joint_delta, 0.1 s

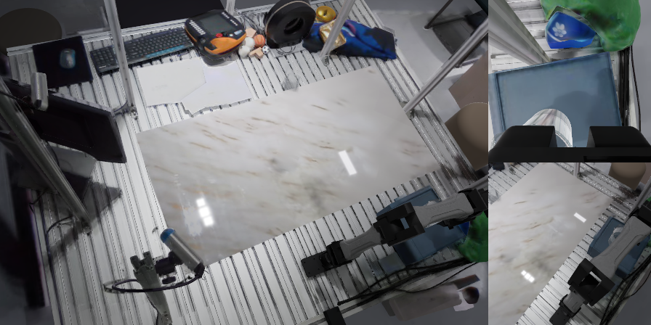R joints -94 102 102 -67 1 1, -24 -372 196, -3 -38 -92, -100 7 0, 5. Camera -87 587 1399, 36 -27 -89, -35 -93 14

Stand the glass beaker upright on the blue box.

R499499499501498500495
